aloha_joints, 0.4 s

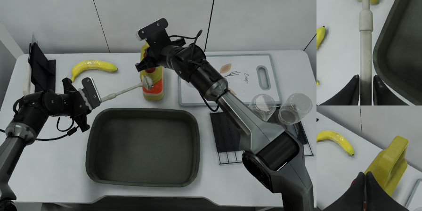R joints 40 125 -122 -2 41 2, 486 72 257, 62 47 -63, 61 -80 0, 0. L joints -1 84 -58 -17 41 77, 354 252 173, 45 -19 -87, -85 -41 -35, 15. Camera -5 0 869, 46 6 -89, 3 -100 -5
[-0.026, 1.473, -1.005, -0.296, 0.712, 1.344, 0.15, 0.691, 2.185, -2.124, -0.036, 0.709, 0.027, 0.00]

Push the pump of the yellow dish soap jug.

[-0.026, 1.473, -1.005, -0.296, 0.712, 1.341, 0.00, 0.694, 2.188, -2.107, -0.039, 0.731, 0.032, 0.00]
